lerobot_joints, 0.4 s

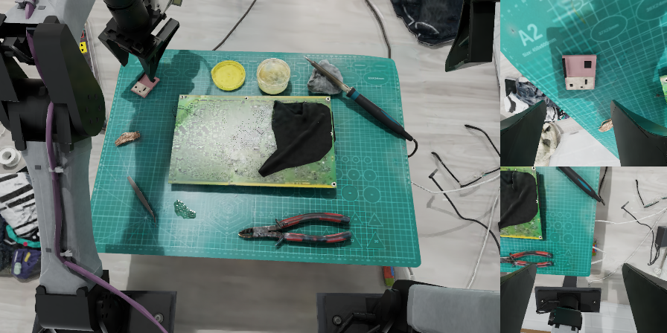R joints -10 86 111 -88 -6 -10, 277 -269 316, 48 2 -88, 3 -100 0, 87. L joints -2 143 134 -79 2 28, 461 220 58, 4 -4 -100, -51 -86 2, 64. Camera 23 -8 631, 36 1 -93, 1 -100 -1
{"right_j1.pos": -10.4, "right_j2.pos": 85.7, "right_j3.pos": 111.4, "right_j4.pos": -87.5, "right_j5.pos": -5.9, "right_j6.pos": -10.5, "right_grip.pos": 100, "left_j1.pos": -2.4, "left_j2.pos": 143.2, "left_j3.pos": 134.3, "left_j4.pos": -78.9, "left_j5.pos": 2.1, "left_j6.pos": 28.1, "left_grip.pos": 74}

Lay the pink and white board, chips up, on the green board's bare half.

{"right_j1.pos": -10.4, "right_j2.pos": 85.7, "right_j3.pos": 111.4, "right_j4.pos": -87.5, "right_j5.pos": -5.9, "right_j6.pos": -10.5, "right_grip.pos": 100, "left_j1.pos": -3.1, "left_j2.pos": 148.6, "left_j3.pos": 135.0, "left_j4.pos": -77.6, "left_j5.pos": 0.0, "left_j6.pos": 26.8, "left_grip.pos": 73}
